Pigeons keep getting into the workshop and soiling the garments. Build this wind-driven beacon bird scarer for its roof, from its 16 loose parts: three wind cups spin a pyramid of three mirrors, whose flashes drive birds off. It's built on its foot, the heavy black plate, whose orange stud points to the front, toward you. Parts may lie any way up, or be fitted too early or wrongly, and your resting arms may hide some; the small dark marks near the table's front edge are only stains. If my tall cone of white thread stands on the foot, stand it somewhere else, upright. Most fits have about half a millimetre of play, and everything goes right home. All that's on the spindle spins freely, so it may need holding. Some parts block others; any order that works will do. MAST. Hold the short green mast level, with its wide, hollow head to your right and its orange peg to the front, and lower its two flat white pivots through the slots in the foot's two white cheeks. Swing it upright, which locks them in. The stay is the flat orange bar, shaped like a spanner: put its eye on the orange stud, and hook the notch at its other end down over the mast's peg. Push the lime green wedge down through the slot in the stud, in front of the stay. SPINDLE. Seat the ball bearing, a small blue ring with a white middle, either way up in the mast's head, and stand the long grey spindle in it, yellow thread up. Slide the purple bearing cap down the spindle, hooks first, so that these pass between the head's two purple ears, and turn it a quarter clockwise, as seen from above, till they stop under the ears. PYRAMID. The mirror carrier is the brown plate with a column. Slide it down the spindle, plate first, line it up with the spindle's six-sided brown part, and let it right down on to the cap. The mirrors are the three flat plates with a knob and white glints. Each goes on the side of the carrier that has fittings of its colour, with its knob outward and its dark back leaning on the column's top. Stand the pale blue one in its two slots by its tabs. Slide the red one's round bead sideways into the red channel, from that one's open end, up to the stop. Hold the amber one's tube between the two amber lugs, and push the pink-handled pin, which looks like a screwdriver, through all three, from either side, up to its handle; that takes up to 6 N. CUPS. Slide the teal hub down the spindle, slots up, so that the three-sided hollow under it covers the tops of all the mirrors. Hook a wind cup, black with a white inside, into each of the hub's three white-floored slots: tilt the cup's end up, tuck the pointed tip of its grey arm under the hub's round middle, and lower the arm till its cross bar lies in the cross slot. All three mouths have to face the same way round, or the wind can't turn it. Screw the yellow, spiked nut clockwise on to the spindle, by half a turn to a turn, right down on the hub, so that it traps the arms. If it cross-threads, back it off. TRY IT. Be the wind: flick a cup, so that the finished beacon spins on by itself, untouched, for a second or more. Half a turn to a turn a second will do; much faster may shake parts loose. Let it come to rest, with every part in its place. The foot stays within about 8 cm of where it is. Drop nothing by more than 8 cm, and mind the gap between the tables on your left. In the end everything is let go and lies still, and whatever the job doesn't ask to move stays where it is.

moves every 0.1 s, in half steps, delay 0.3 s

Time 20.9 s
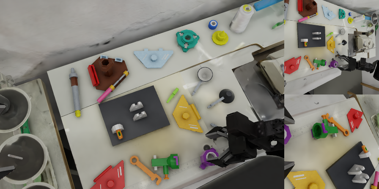C570 R542685274434575491506517598066e643593260 L441616271567571522531500405107e398586174

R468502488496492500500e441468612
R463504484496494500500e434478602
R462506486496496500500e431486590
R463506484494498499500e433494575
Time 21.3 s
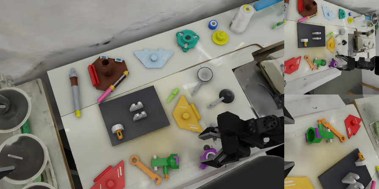C570 R535684272434574486501520598066e634585283 L441616271567571522531500405107e398586174

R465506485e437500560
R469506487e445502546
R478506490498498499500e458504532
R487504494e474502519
